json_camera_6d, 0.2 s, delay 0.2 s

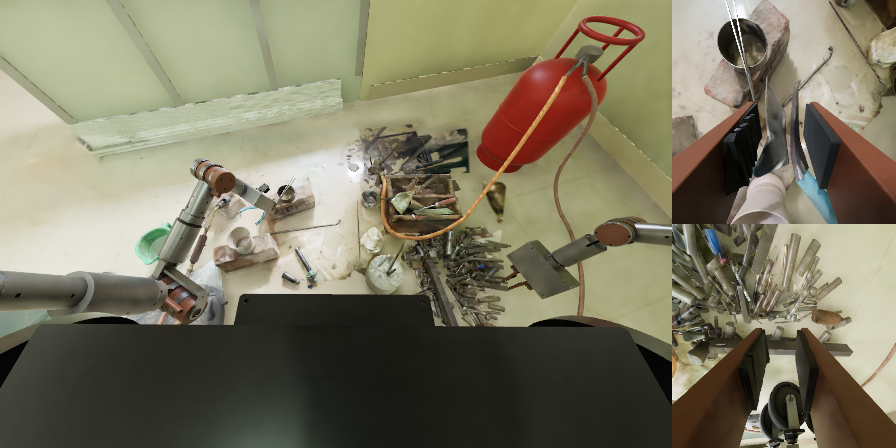R 570 192 712, -20 60 78, 30 79 -53, 20. L -251 -78 815, 29 21 93, 80 49 -36, 30. Base. Camera 930, 1 -48 -88
{"right": {"position": [0.570, 0.192, 0.712], "rotation": [0.932, -0.127, 0.339, 0.301, 0.790, -0.533], "gripper": 0.020}, "left": {"position": [-0.251, -0.078, 0.815], "rotation": [0.530, -0.848, 0.022, 0.796, 0.488, -0.359], "gripper": 0.030}, "base": [0.000, 0.000, 0.000]}

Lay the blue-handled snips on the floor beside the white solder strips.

{"right": {"position": [0.570, 0.192, 0.712], "rotation": [0.933, -0.127, 0.338, 0.300, 0.791, -0.533], "gripper": 0.019}, "left": {"position": [-0.251, -0.078, 0.815], "rotation": [0.529, -0.848, 0.022, 0.796, 0.487, -0.359], "gripper": 0.000}, "base": [-0.001, -0.012, -0.040]}
